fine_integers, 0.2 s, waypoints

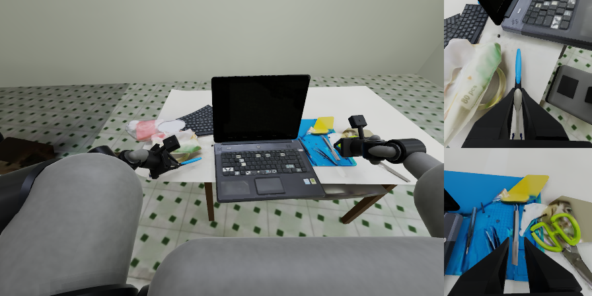R 565 -406 48, 74 5 -67, 8 -100 1, 26. L 477 224 41, 40 -55 -73, -89 -42 -17, 13. Base. Camera 64 59 551, 70 0 -72, 0 -100 0
56511,-40557,4821,-28417,-1219,-12752,2631,47694,22370,4123,22376,-15312,10066,1334,0,0,0

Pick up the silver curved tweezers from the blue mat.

56488,-40591,4688,-28417,-1219,-12752,2678,47684,22368,4115,22377,-15302,10064,648,-17,14,1
